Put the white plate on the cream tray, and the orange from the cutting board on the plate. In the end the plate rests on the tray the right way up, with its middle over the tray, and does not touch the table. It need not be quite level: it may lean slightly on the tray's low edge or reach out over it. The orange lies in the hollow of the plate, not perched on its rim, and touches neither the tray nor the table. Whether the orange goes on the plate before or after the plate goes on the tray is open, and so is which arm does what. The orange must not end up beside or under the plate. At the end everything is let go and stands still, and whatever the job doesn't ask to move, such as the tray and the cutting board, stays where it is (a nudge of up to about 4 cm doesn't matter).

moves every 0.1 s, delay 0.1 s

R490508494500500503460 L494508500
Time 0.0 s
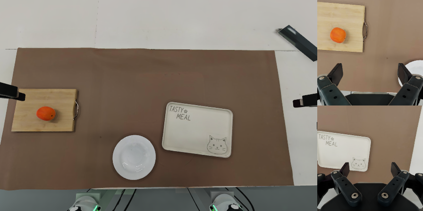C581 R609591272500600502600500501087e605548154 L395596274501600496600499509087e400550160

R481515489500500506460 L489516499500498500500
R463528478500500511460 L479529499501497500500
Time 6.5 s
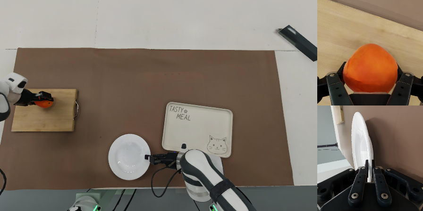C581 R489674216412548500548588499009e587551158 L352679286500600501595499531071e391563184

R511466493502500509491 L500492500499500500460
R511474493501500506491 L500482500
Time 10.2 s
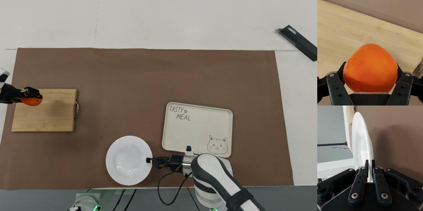C581 R491666215409541500541591500008e593549152 L352661286500600500595500531071e392559179

R539499514499500499491
R553498518499501499491
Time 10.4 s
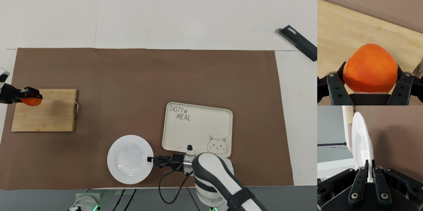C581 R495667217410543500543590502008e593549153 L352661286500600500595500531071e392559179

R567495521498501499491 L514500498501503499490
R575491521497501500491 L528500496501505499490
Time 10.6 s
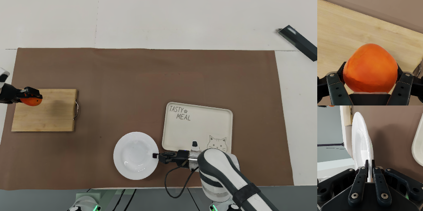C581 R504668222411545500545589503008e595549153 L352661286500600500595500531071e392559179

R579488520497501500491 L548500492501509499490
R579486520497502500491 L563499486501511499490
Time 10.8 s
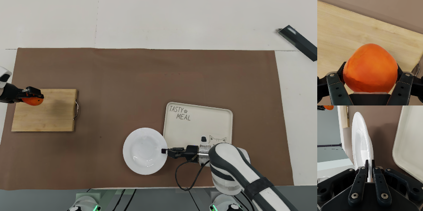C581 R516669227411546500546589503008e598548154 L356662287500600500596500529071e393559179

R578487519497502500491 L573497480502513499490
R576487518497501500491 L576495476502513499490
